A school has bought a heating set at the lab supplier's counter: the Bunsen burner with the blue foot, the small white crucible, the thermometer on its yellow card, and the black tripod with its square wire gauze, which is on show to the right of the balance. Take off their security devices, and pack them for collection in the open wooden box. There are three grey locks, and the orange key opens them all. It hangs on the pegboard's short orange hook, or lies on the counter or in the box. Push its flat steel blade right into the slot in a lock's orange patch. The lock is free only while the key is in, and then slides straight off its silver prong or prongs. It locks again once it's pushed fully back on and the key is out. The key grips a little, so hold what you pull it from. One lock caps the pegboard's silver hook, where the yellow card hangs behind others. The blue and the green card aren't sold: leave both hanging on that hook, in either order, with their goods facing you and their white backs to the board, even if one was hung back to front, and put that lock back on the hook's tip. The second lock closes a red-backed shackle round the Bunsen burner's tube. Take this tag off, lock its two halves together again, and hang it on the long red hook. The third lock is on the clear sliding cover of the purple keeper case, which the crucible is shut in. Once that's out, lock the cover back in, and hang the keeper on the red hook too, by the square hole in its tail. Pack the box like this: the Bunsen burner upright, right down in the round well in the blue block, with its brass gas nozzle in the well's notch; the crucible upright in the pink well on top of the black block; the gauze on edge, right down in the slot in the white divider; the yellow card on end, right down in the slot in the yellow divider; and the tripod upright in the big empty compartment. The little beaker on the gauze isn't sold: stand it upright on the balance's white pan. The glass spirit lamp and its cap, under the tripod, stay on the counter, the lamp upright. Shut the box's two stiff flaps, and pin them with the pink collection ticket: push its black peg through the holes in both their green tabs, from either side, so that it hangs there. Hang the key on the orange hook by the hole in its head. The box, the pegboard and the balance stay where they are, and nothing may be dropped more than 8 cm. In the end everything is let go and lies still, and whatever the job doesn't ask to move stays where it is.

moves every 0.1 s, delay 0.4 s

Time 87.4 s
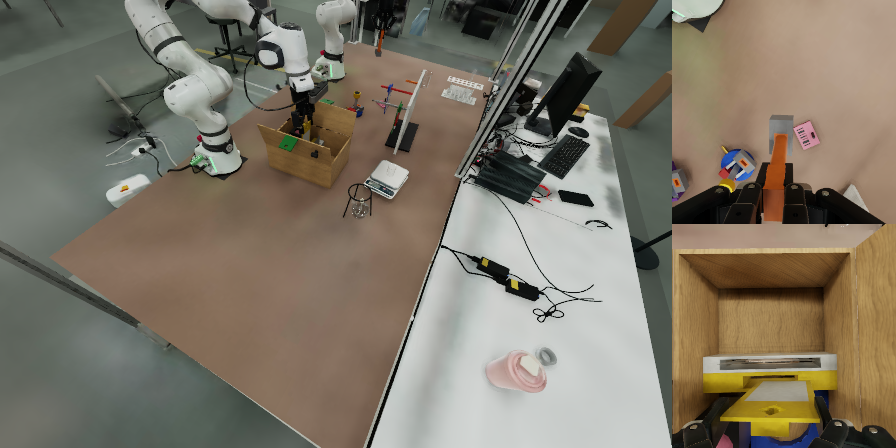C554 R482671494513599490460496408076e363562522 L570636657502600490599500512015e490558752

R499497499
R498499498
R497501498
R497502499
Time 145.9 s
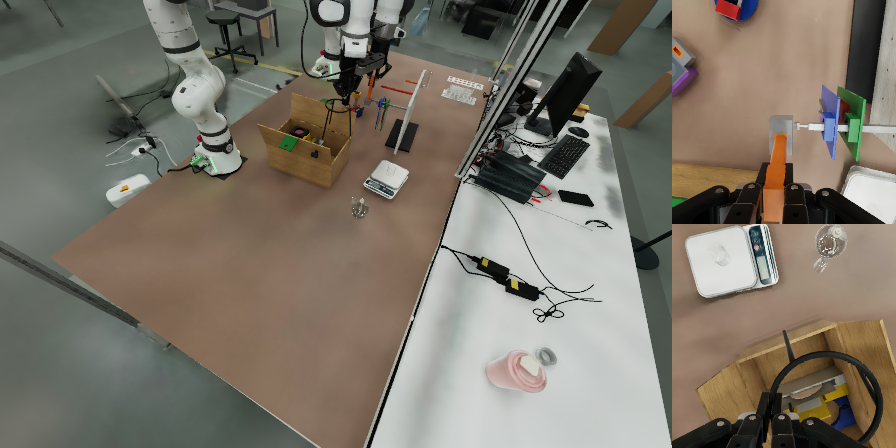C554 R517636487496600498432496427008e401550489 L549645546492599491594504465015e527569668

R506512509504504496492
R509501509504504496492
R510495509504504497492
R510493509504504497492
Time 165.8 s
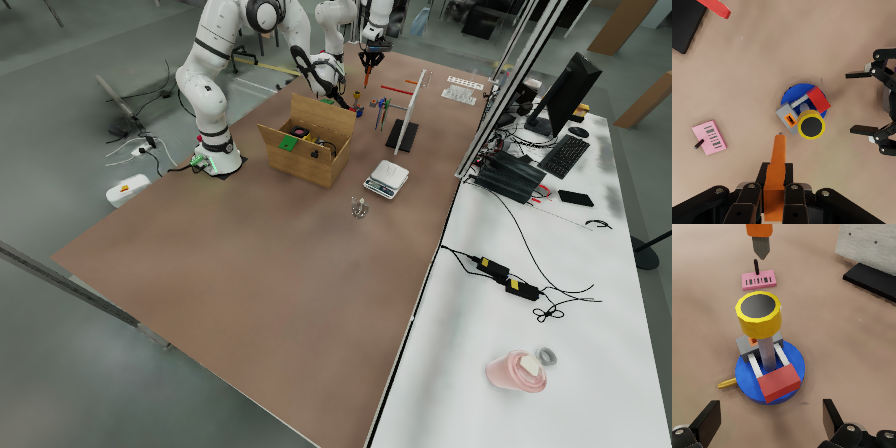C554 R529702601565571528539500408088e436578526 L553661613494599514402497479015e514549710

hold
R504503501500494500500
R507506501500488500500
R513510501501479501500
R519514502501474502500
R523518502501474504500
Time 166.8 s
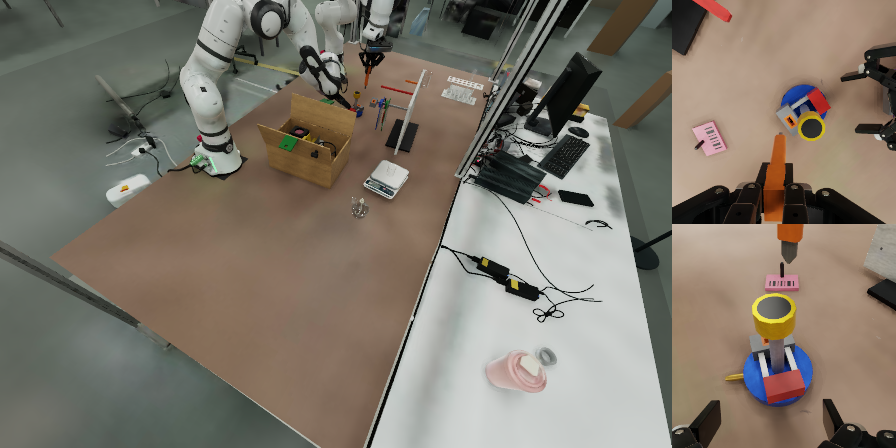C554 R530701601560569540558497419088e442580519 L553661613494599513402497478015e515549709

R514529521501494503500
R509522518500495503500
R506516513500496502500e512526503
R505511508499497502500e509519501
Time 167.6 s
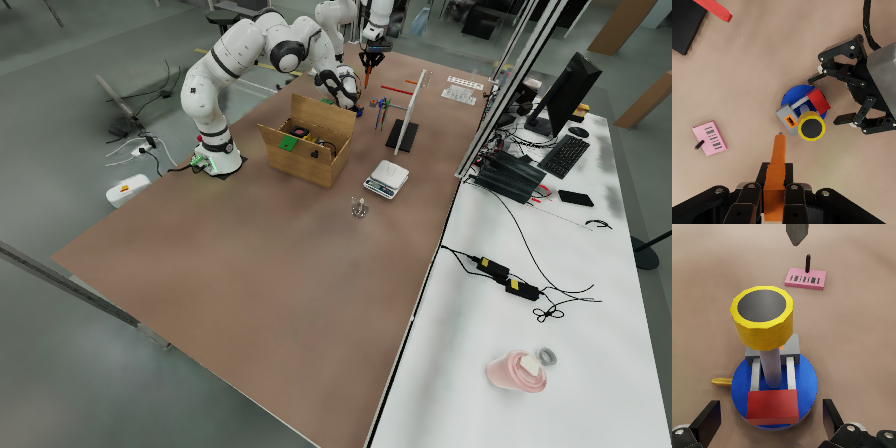C554 R538709605550570551573499431088e458595509 L553661613494599513402497478015e515549709

R502511498500500503460
R500511498500500502460
R498510497499500502460
R497510497499501501460
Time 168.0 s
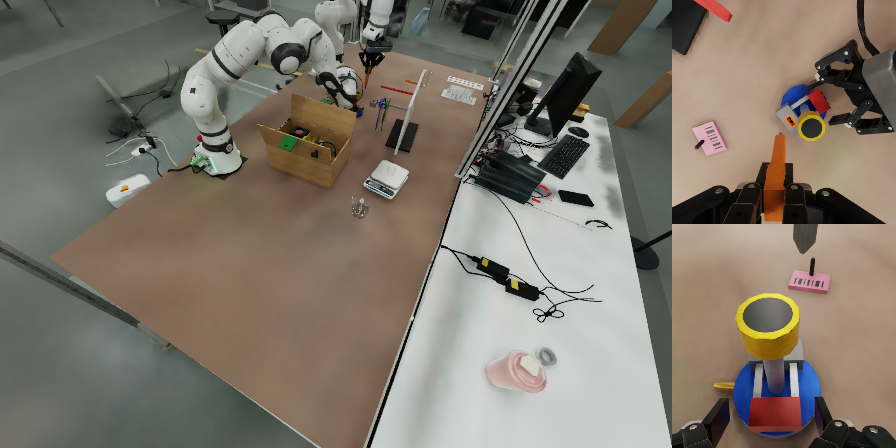C554 R538709606549570552574499433072e458597509 L553661613494599514402497478015e515549709

R496509496499501501460
R496509496499501501460
R496509496499501501460
R496509496
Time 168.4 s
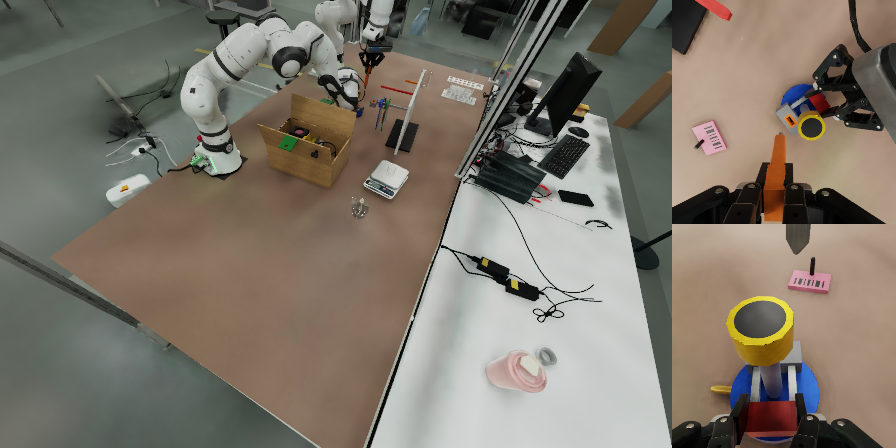C554 R540709606548570553574500433044e459599509 L553661613494599514402497478015e515549709

R496509496
R496509496
R496509496
R496509496
R496509496
R496509496
R496509496
R496509497499506501490 L499508499
R495509498499511501490 L498517499499500499490
R493509499499517501490 L497529498
R491509500498521499490 L497539497
R489509501498523499490 L497544497
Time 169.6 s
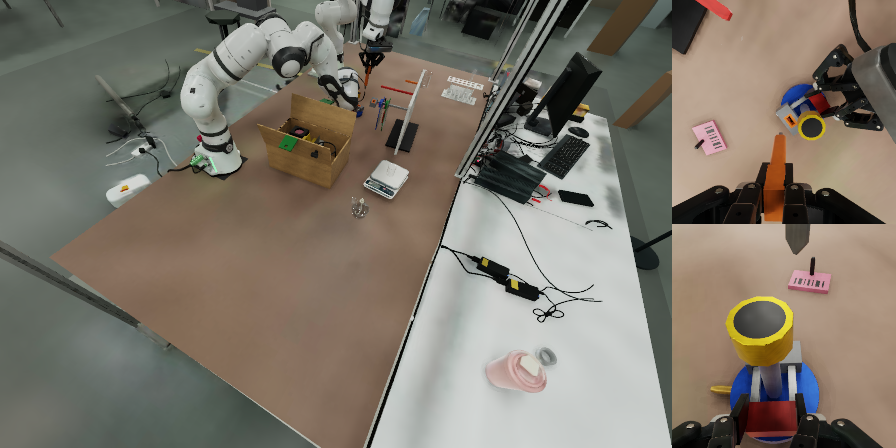C554 R540709606548570553574500433044e459598509 L553661613494599514402497478015e515549709

R500500500500500500490 L500500500500500500490
R500500500500500500490 L500500500
R499500499500497501490 L501492499
L500496500
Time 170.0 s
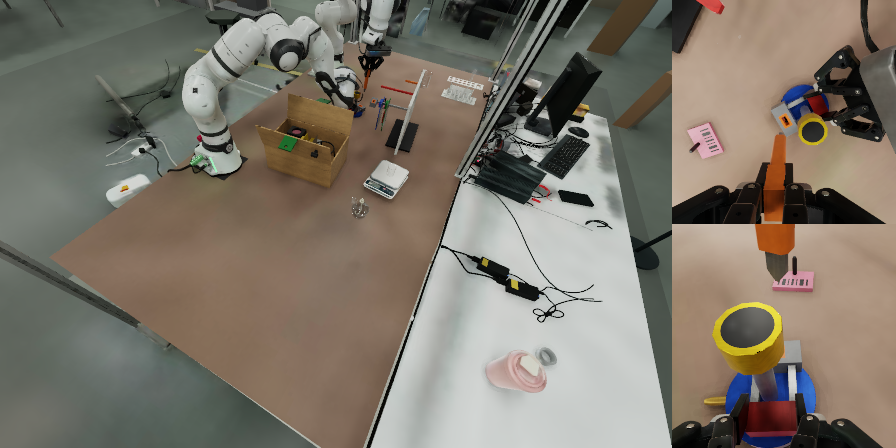C554 R541709607553571547565502424044e457596513 L553667613494599514402497478015e516550708

hold
Re502502496 L499500502
Re502502496 L499500502
R498495500 L499500502
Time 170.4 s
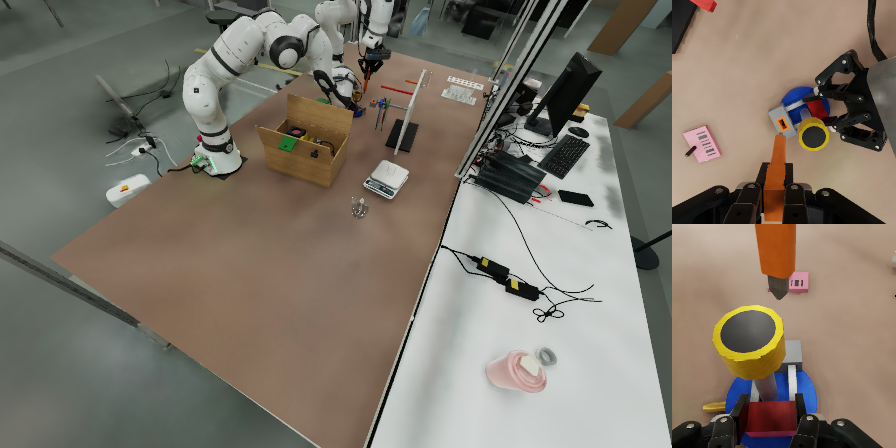C554 R541709607555571545562502422044e456596515 L553669612493599514403497478015e516550706

R497490500 L499500502
R497485500499498500490 L499500502
R497480500 L499500502
R497475500498499500490 L499500502
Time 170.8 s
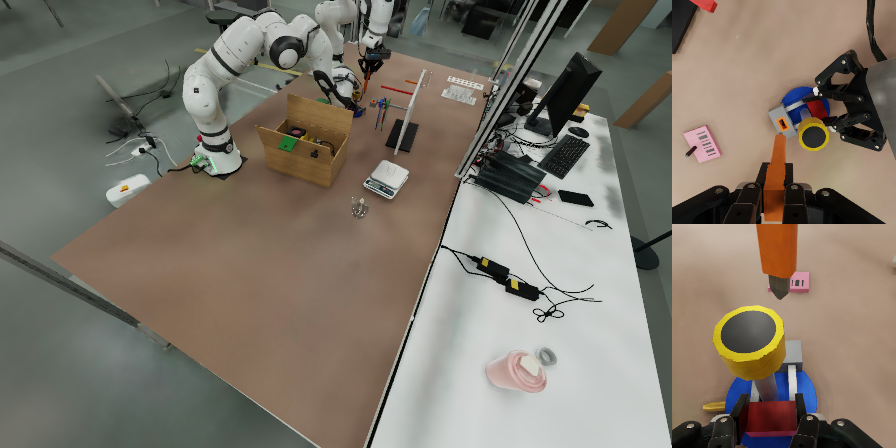C554 R541709607554571545563502422044e456596514 L553668612493599514403497478015e516550706

R496470500
R495466502498499499490
R495461504498499498490
R495461505498502497490
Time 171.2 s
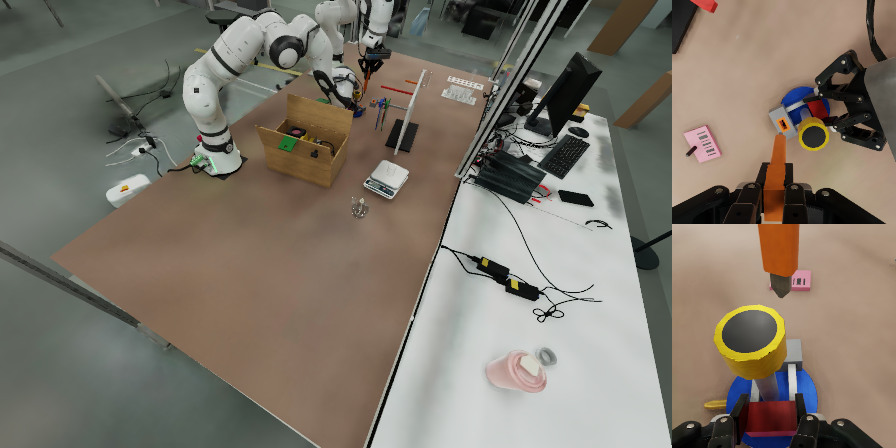C554 R541709607553572545563502423044e456596515 L553668613494599514403497478015e516550706

R496461506499506496490
R497460507499509496490
R497460508500511496490
R498460508500512495490e469469514
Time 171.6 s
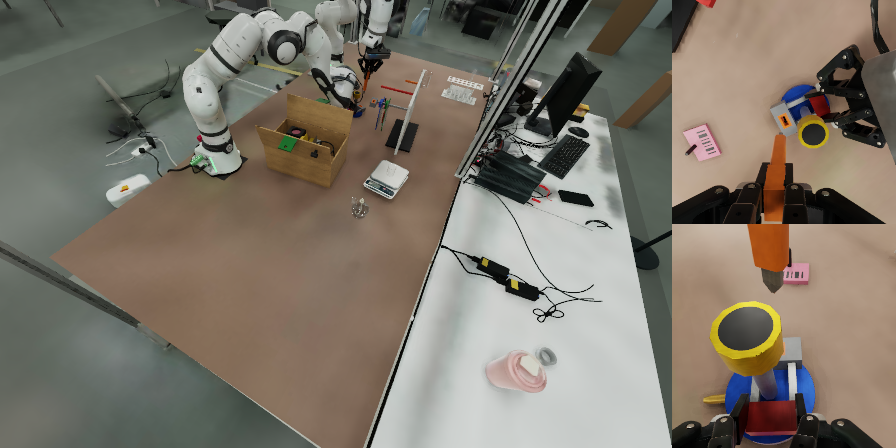C554 R540710606551575543563502422044e454595519 L552668613494599514402497478015e516550707

R498460508501513495490e472469508
R499461508501515494490
R499461508501516494490
R498464509501517494490 L500508497499503499490
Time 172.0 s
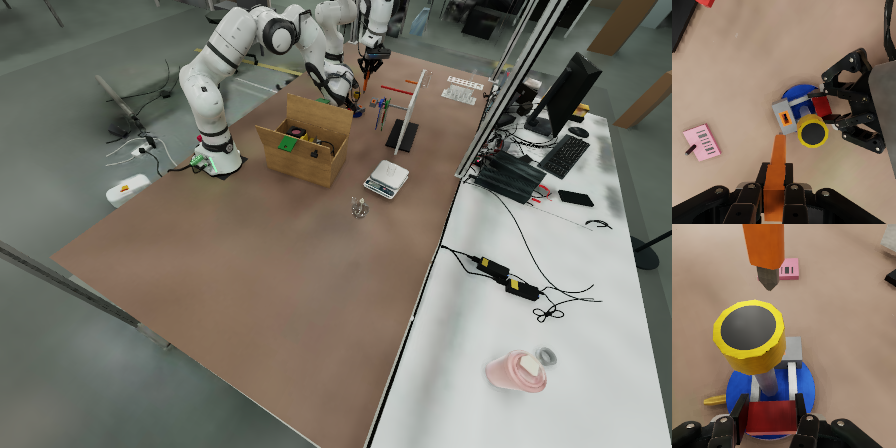C554 R539709606554576536555501417044e449592525 L552668613494599514402497478015e516550707

R499468509501517493490 L500516496499506499490
R499475509501515493490 L500525495498507499490
R500482509502514493490 L500532495499506499490
R499488509503514494490 L501537495499505500490
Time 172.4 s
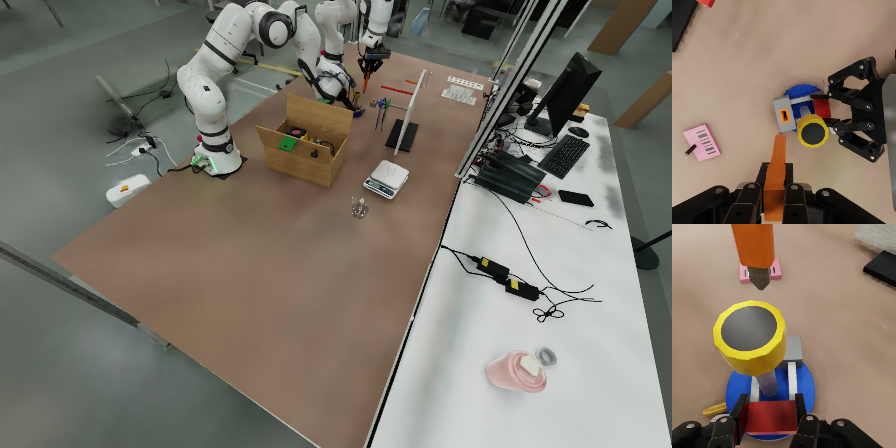C554 R539710607559576527541500409044e445590529 L552668613494599514402497478015e516550707

R499495510503514495490 L501538495499504500490
R499499509503511496490 L502533495499503500490
R498503509503508496490 L502528495
R498507509503505497490 L502518495
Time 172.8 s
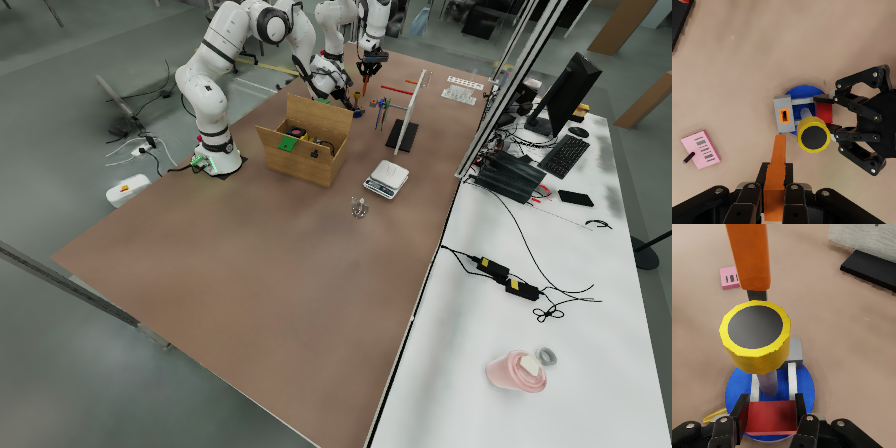C554 R539709607565574517528497404044e441588531 L552673613496599513402498482015e516550705

R498510509503504498490 L502511495
R499510509503502498490 L502506495
R499510509503502498490 L502504496
R499510509503502498490 L502504496
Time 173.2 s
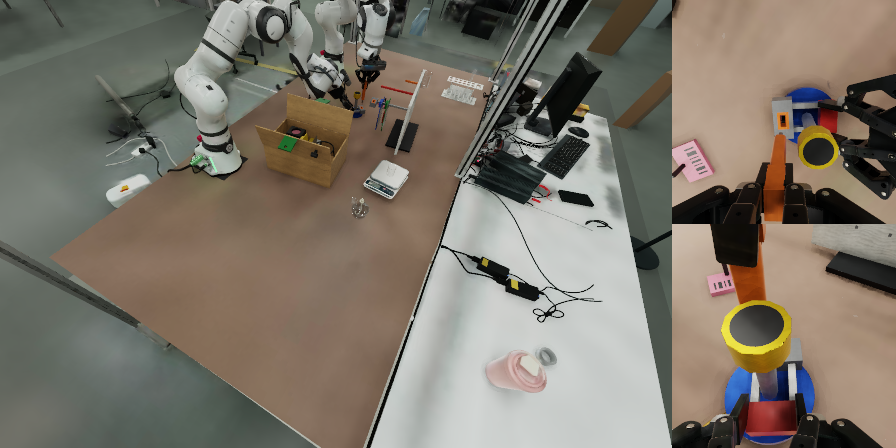C554 R539709607568573511520497402044e440588533 L552682613496599513401498483015e518551702

R499510509502501498490 L501504497
R499510509502501498490 L501503498
R499510509502501498490
R499510509502501498490
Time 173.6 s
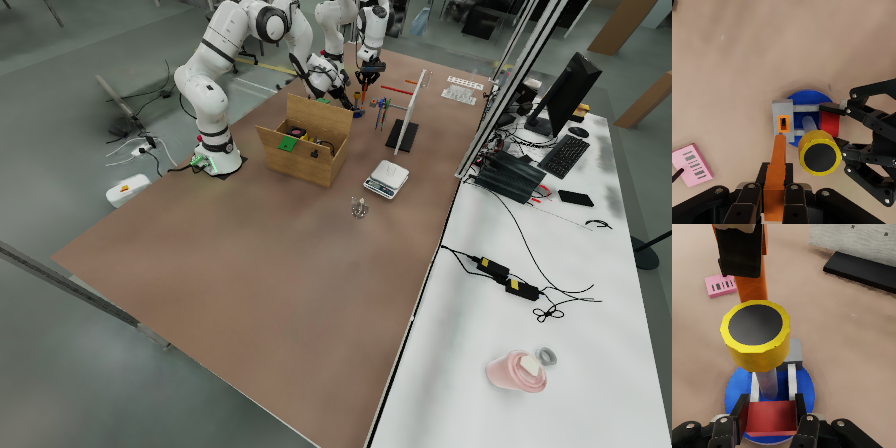C554 R539709607568572511518497402044e440589534 L552683612496599512401499484015e519551700

R499510509502501498490 L501498499
R499510509502501498490 L501498499
R499510509502501498490 L501498499
R499510509502501498490
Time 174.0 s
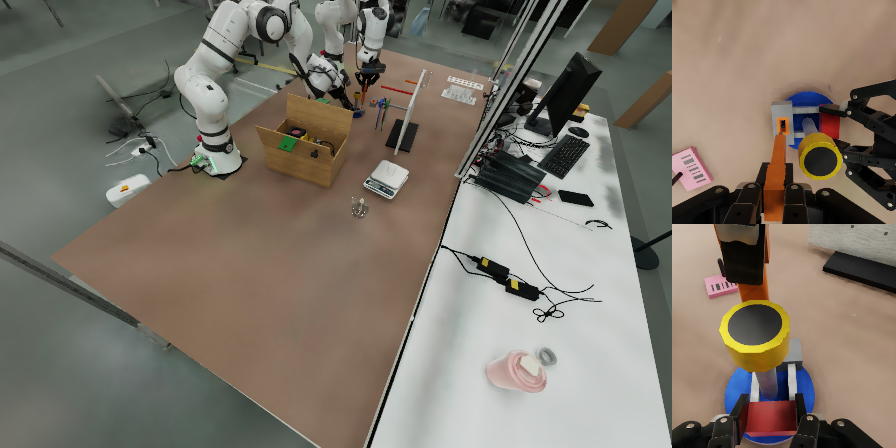C554 R539709607568572511518498402044e440589534 L552685612496599512401498485015e519552700

R499510509502501498490
R498509509502501498490
R498509509502501498490
R498509509502501498490
R498509509502501498490
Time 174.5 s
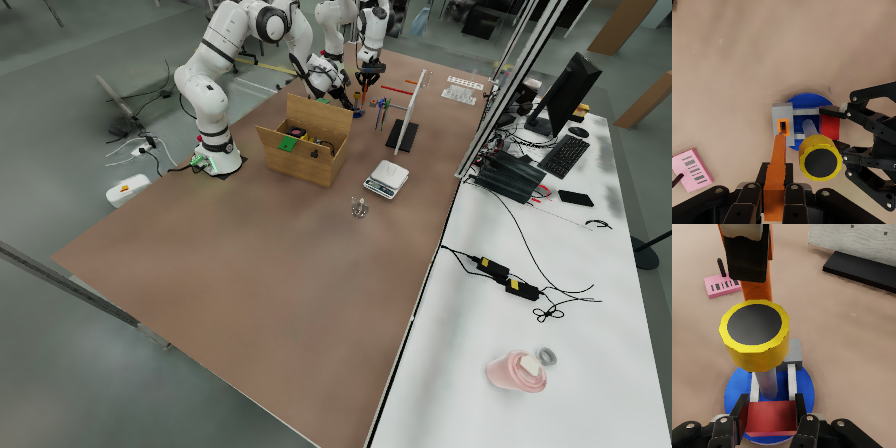C554 R539710607568572511518497402044e440589534 L552684612496599512401498485015e519552700

R498506507502501498490
R499504504502501498490
R499502502502501498490
R499499500502501498490
R499499500502501498520
R499500500502501498520
R499500500502501498520
R500493504503500498514
R500500500500500500506
R500500500
hold
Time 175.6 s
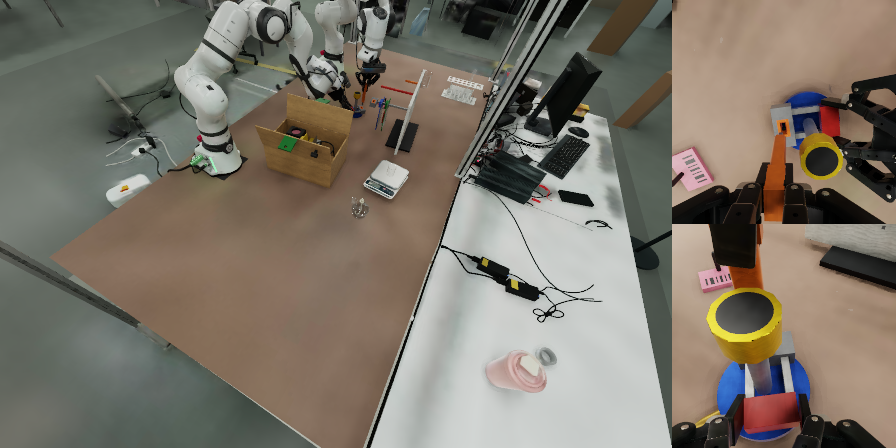C554 R539712605568573509517496402054e440589534 L552684612496599512401498485015e519552700

hold
hold
hold
hold
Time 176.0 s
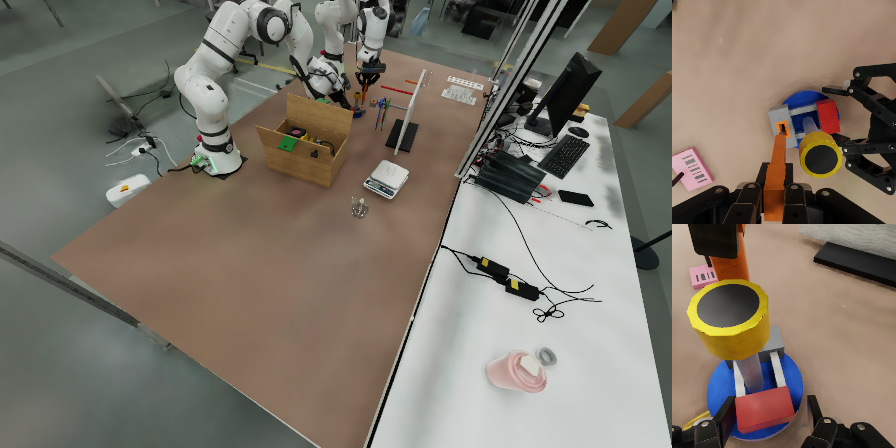C554 R539713603568573508517496401065e440590534 L552684612496599512401498485015e519552700

hold
R500496501500500500511
R500493501500500500512
R499490504501500499510
R496486511
R494484515503499498500
R493483519504500497500
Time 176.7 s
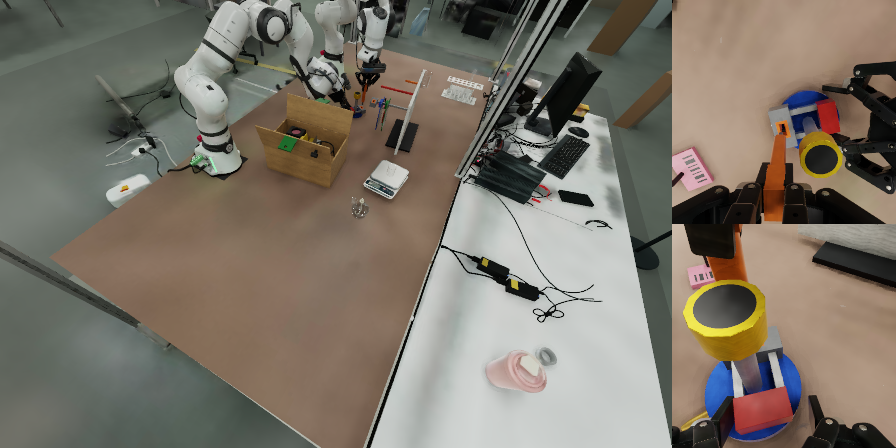C554 R540713602567573508516495401071e440590534 L552684612496599512401498485015e519552700

R492481522505500497500
R491480525506500496500
R491480525506500496500
R492480525505499496500
R492480525505499496500
R492480525505498496500
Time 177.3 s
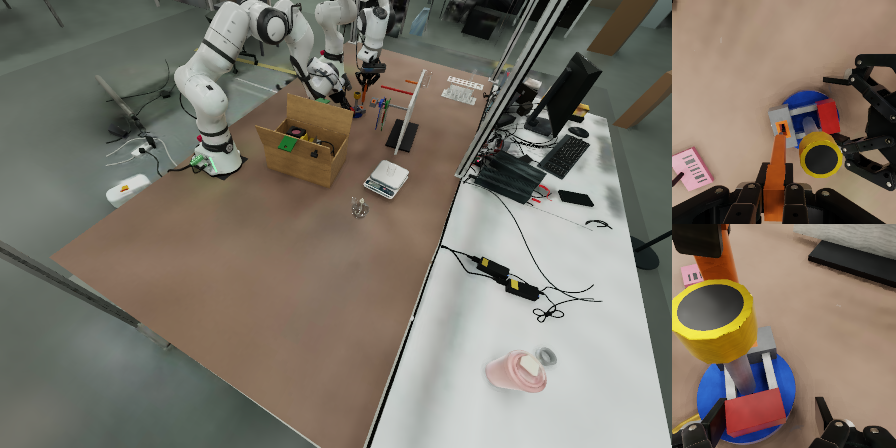C554 R540713602567574507515495401077e441590534 L552684612496599512401498485015e519552700

R492480525505498496500
R492480525505498496500
R492480525505498496500
R492480525505498496500
R492480525505498496500
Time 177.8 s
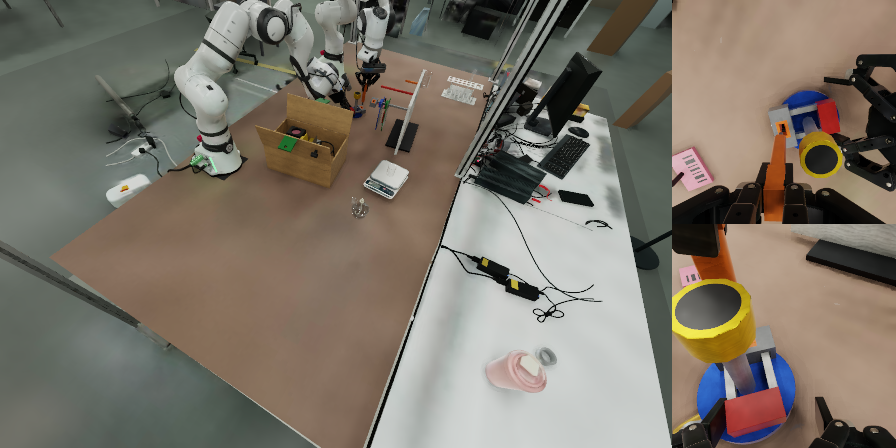C554 R540714602567574507514496401077e440590534 L552684612496599512401498485015e519552700

R492479525504498496500
R492479525504498496500
R492480525504498496500
R492480525504498496500
R500500500500500500500
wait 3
R497495500
R495491500
R493487500
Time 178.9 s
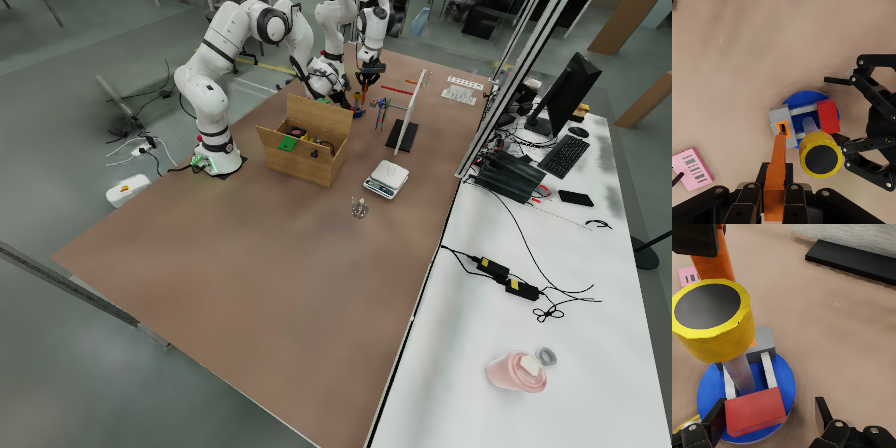C554 R540714602567574506514496401077e440590534 L552684612496599512401498485015e519552700

R490482500
R487477499
R485473499
R484469500
R484466503
R487466506
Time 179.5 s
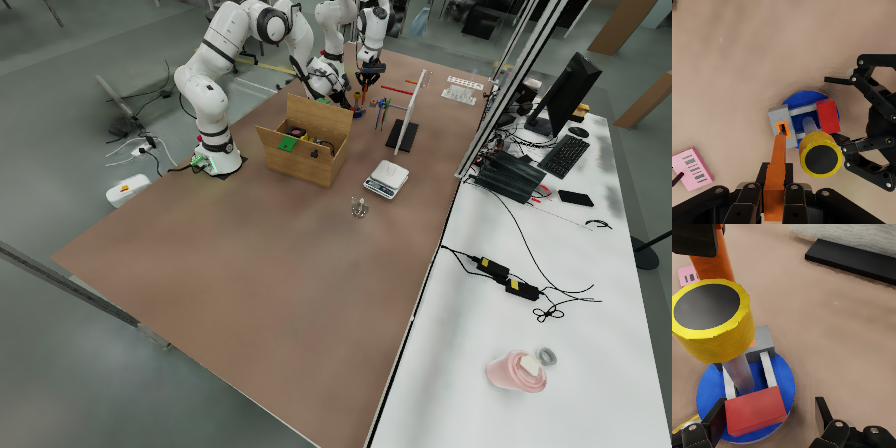C554 R540714601567574506513496401077e440589534 L552684612496599512401498485015e519552700

R490466509502499497500
R492466511502499497500
R494466513502499497500
R495466514503499497500
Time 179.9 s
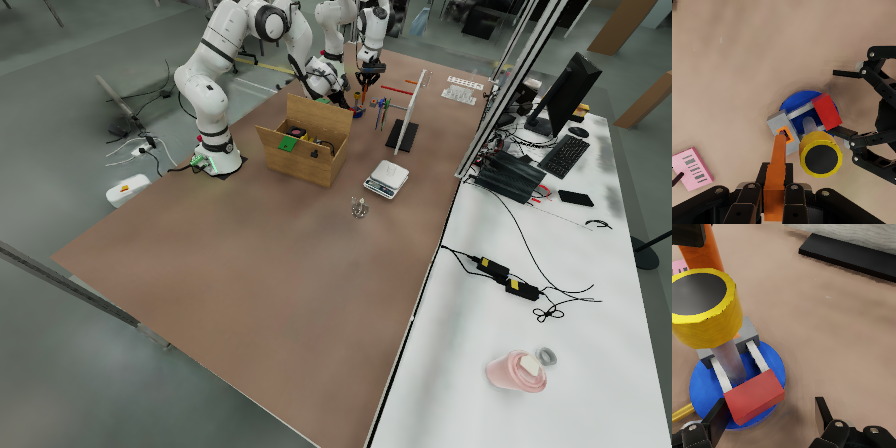C554 R537713599566575505513495401077e439588533 L552684612496599512401498485015e519552700

R495466514503499496500
R495466514503499496500
R496466515503499496500
R500467514503499496500
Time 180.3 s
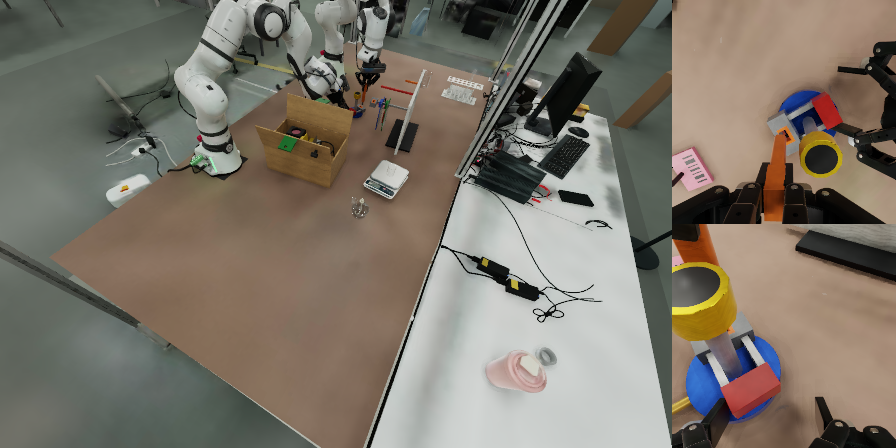C554 R536713598565576504513494401077e439586532 L552684612496599512401498485015e519552700

R503471511503499496500
R504481506502499497500
R503492502
R502501500
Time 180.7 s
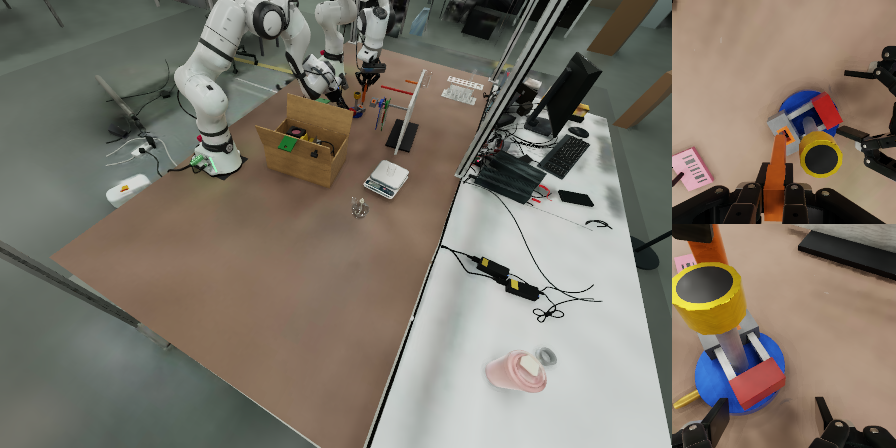C554 R534711599565576505513495401077e438585532 L552684612496599512401498485015e519552700

R502505500
R502505500
R503504501
R503503501
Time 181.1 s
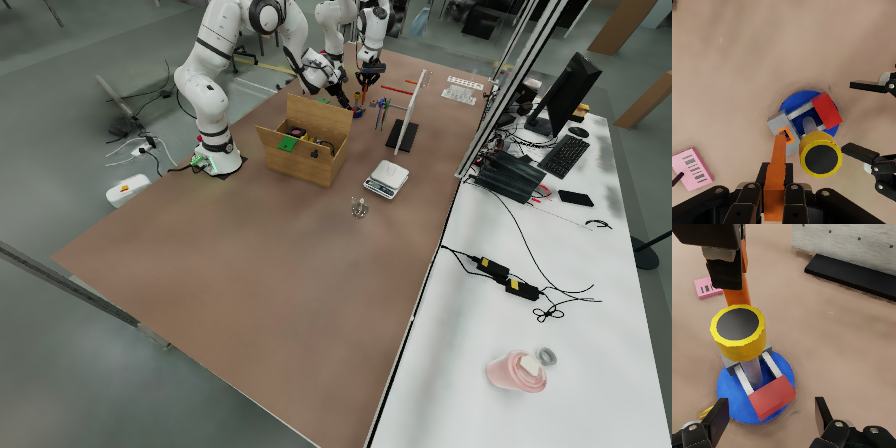C554 R535704601567573507514496401077e436581530 L552684612496599512401498485015e519552700

R503503502
R503503502
R502503503
R502502503
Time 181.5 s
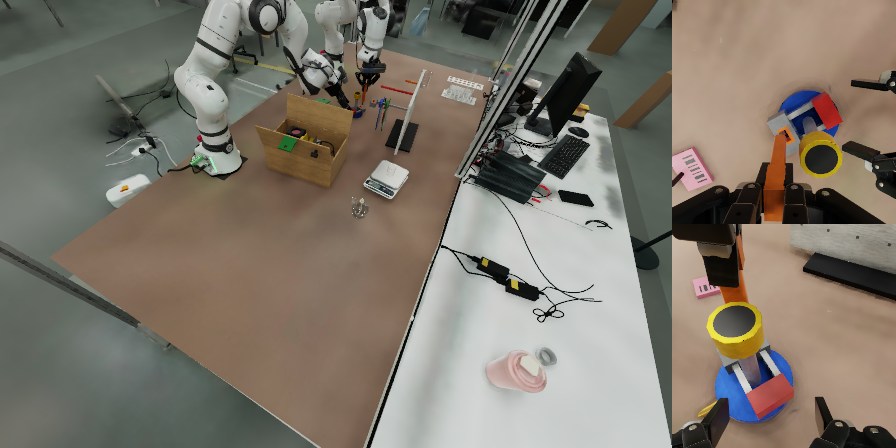C554 R534704601568573507514496401077e436581530 L552684612496599512401498485015e519552700

R503501504
R502500504
R502499503
R501500502
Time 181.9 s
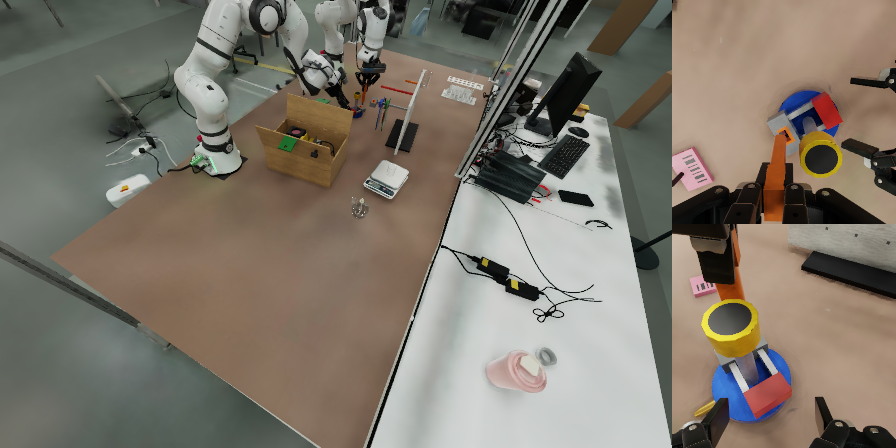C554 R535705600567574506514496401077e436582531 L552684612496599512401498485015e519552700

hold
hold
hold
hold
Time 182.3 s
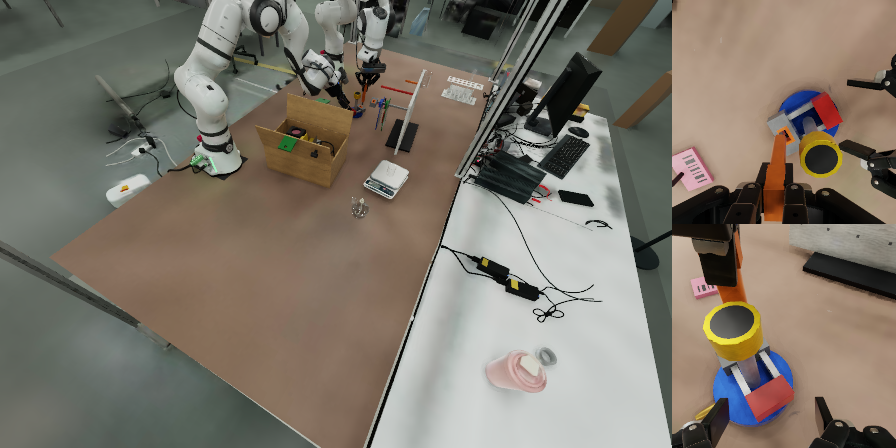C554 R535705601568573506514496401077e436582531 L552684612496599512401498485015e519552700

hold
hold
R498503504501500499511
R496506508502499498511
R497510511503499497509
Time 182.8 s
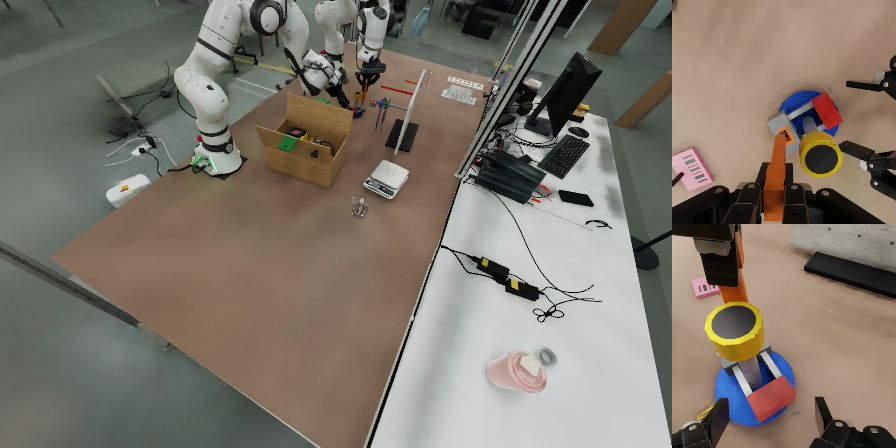C554 R535705601568573507514497401077e436582531 L552684612496599512401498485015e519552700

R499513512503499497500
R504513510502500498500
R508513507
R510511507501500499489
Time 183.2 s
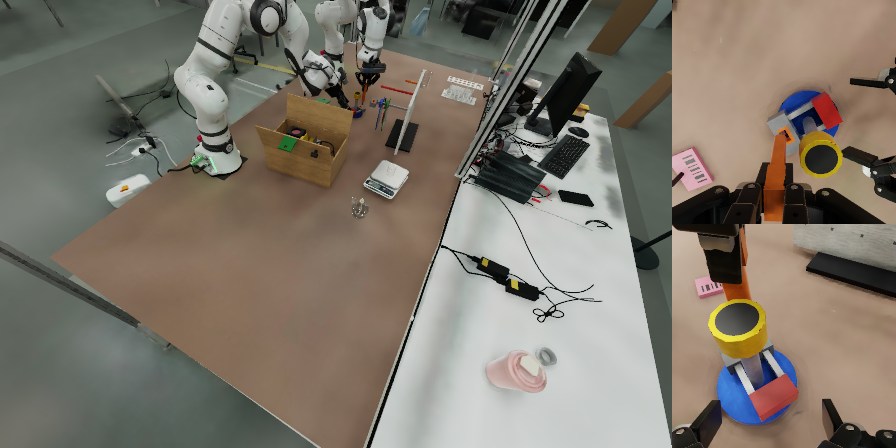C554 R535706602568573508515497401087e436583532 L552684612496599512401498485015e519552700

R511509508501500500489
R507506511501500500491
R504503513
R501502514501501500490
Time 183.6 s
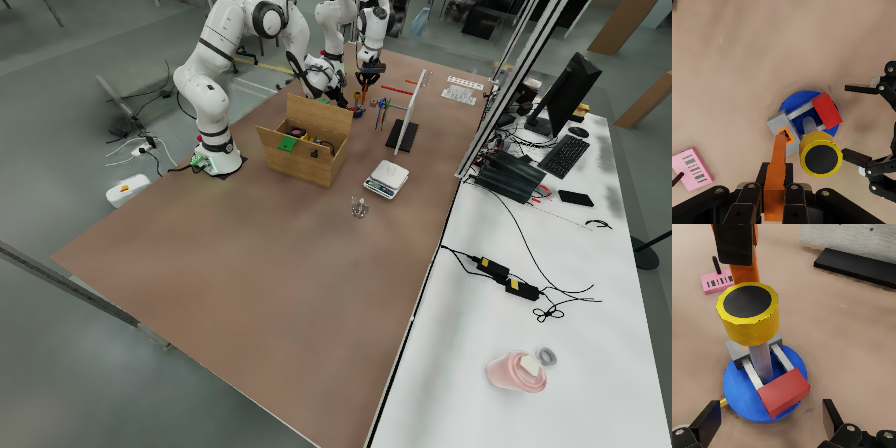C554 R535710604569571510515498401087e437586534 L552684612496599512401498485015e519552700

R498501515501501501490
R497501514500501501491
R497502513
R498502510
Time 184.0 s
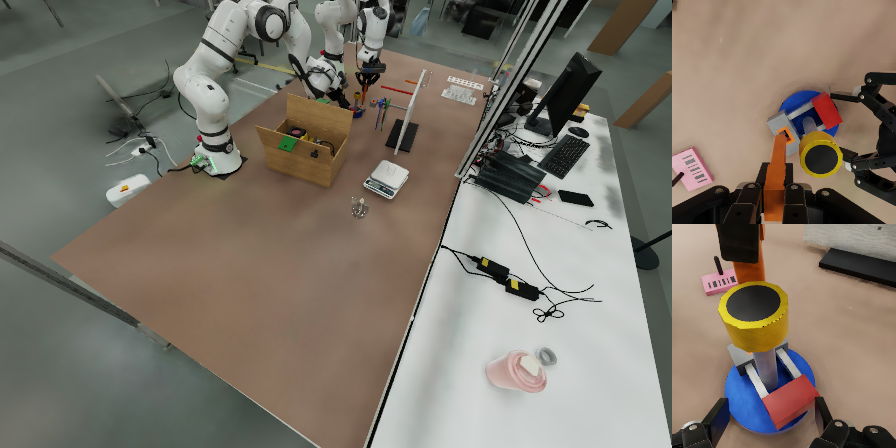C554 R537711607570571511516499401076e438589535 L552684612496599512401498485015e519552700

R499502507
R499502505
R499502504
R500502499
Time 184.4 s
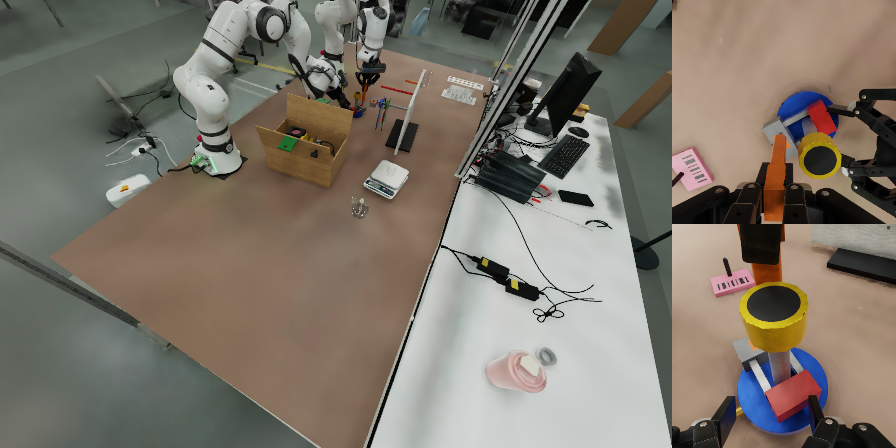C554 R537711610570570512516500401066e438590536 L552684612496599512401498485015e519552700

R501502494
R501501493
R502500493
R502499493
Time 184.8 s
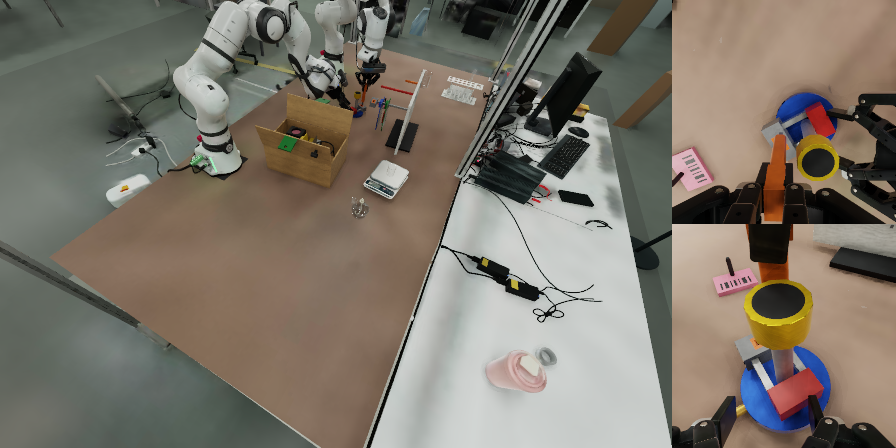C554 R537711611570571511516500401066e438590536 L552684612496599512401498485015e519552700

R502498493
R502498493
R502498493
R502499494
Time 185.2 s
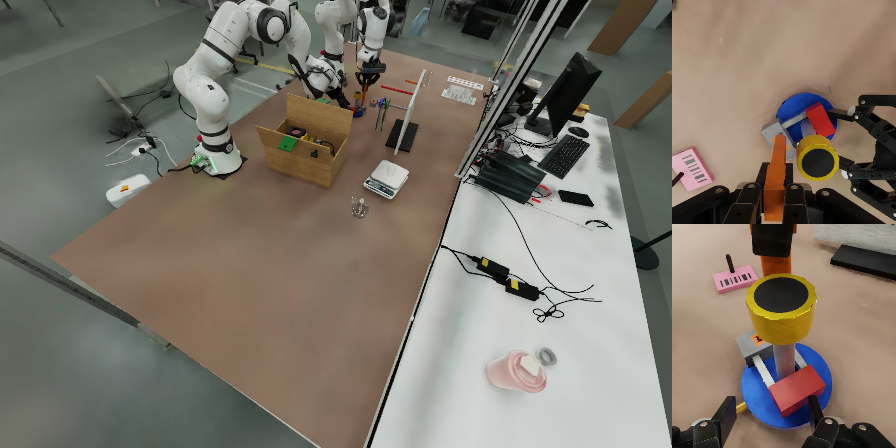C554 R536712611569571511516500401066e439591537 L552684612496599512401498485015e519552700

R501499495
R499499497
R498499498
R497499499
R497499499
R497499499
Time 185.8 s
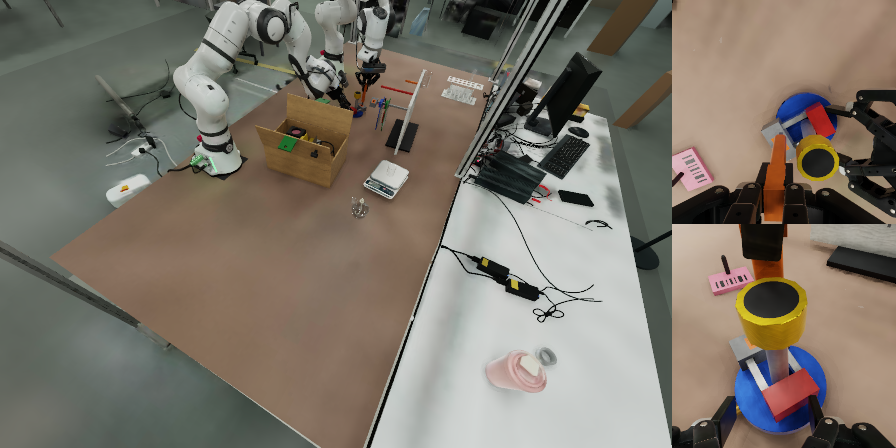C554 R537712610570571510515499401066e439591536 L552684612496599512401498485015e519552700

R497499499
R498498499
R499498499
R499497499
R499498499
R499498499
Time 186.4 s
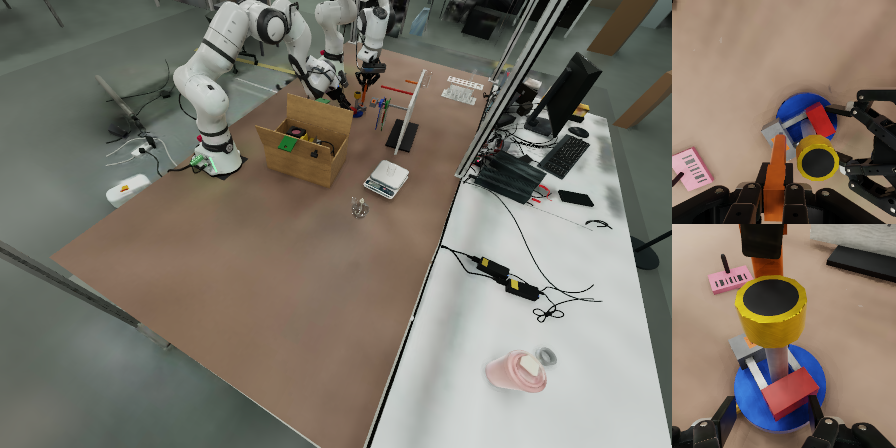C554 R537712610570571510516499401066e439591536 L552684612496599512401498485015e519552700

hold
hold
hold
hold
hold
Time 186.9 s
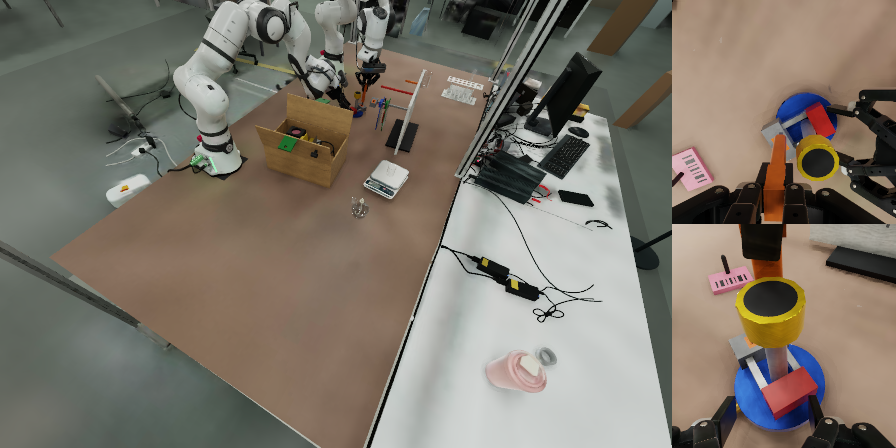C554 R537712610570571510515499401066e439590536 L552684612496599512401498485015e519552700

R502501496500500500510
R502500491500500500510
R505500489500500500508
R508499490
R512499494
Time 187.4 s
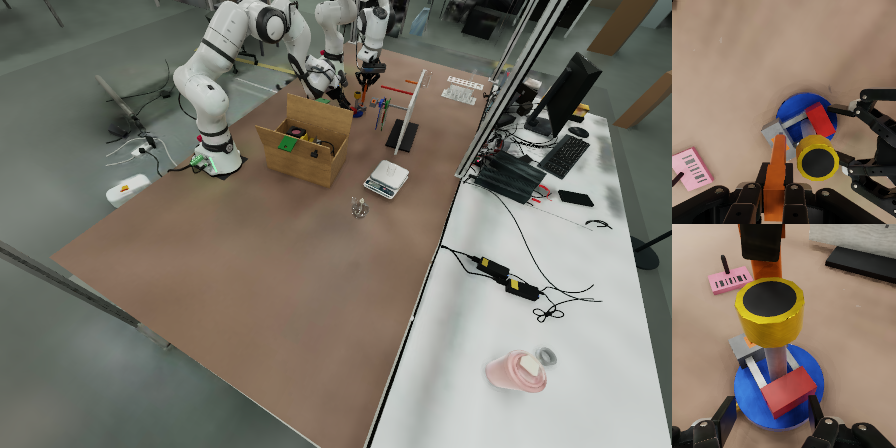C554 R537711609570571510515499401067e439590536 L552684612496599512401498485015e519552700

R514499499
R514500504
R515500508
R511502513
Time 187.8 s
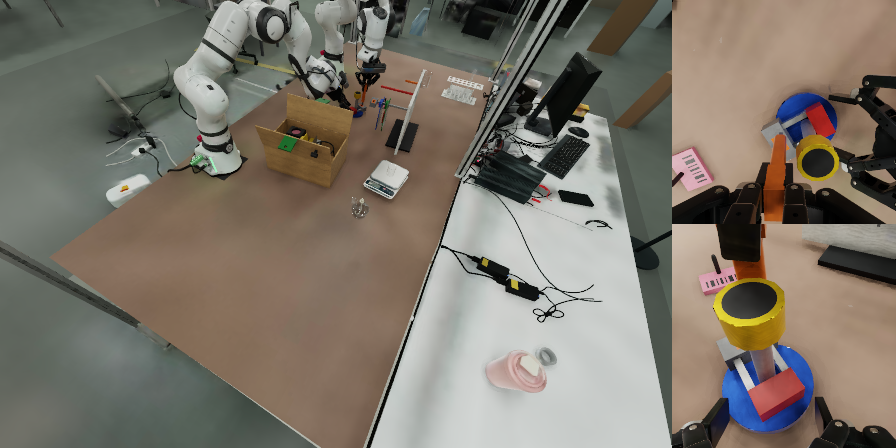C554 R538712607569571509514499401076e439589535 L552684612496599512401498485015e519552700

R508504516
R505506518
R503507519
R502508518
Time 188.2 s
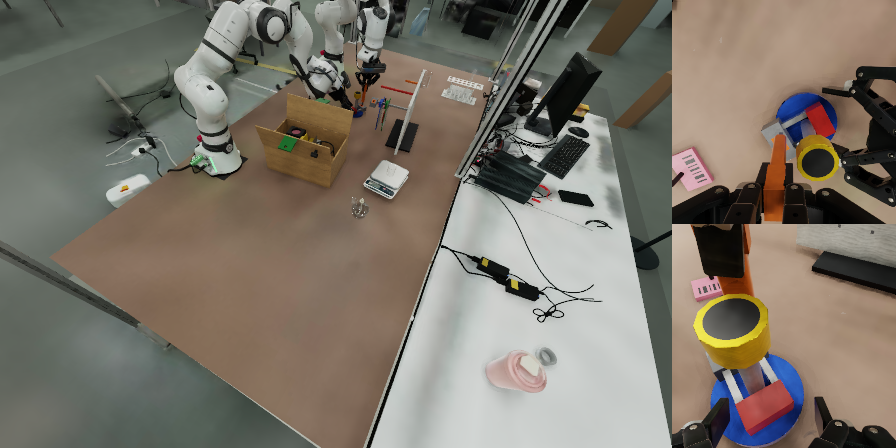C554 R541711605570571508514497401076e440589534 L552684612496599512401498485015e519552700

R501508517
R501508516
R501508515
R500507515
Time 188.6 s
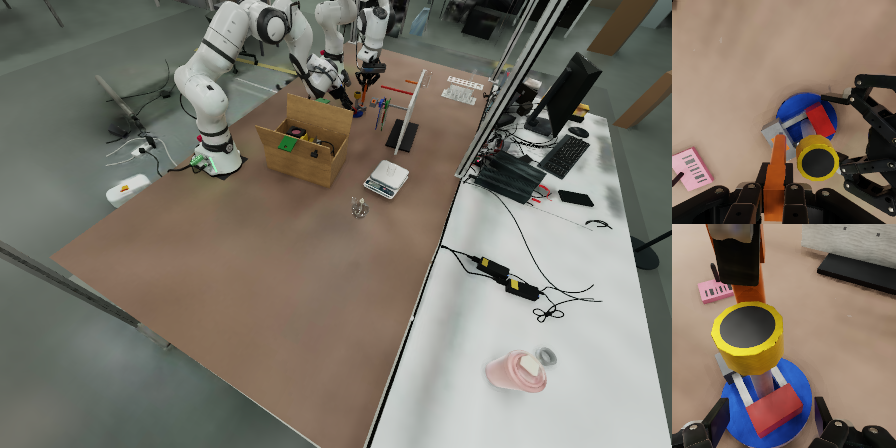C554 R540710607569571509514498401076e440590534 L552684612496599512401498485015e519552700

R500507515
R499507515
R499507515
R501507513
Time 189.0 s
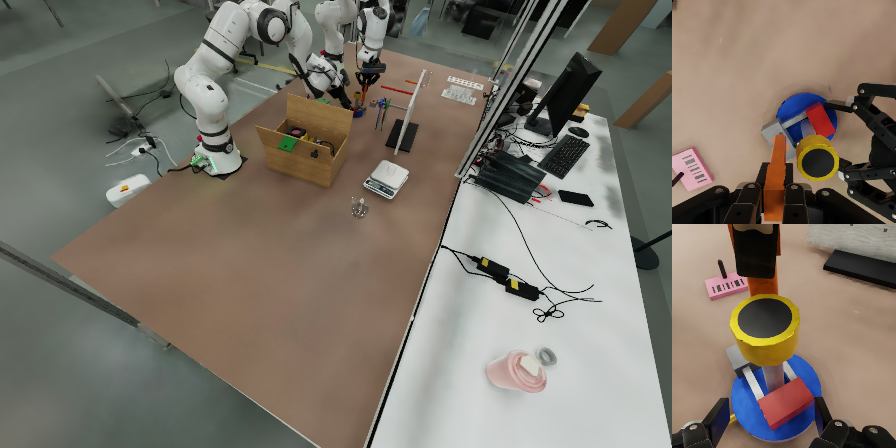C554 R539710609569572510515499401076e440590535 L552684612496599512401498485015e519552700

R503507510
R504507509
R505507508
R507506504501500499490
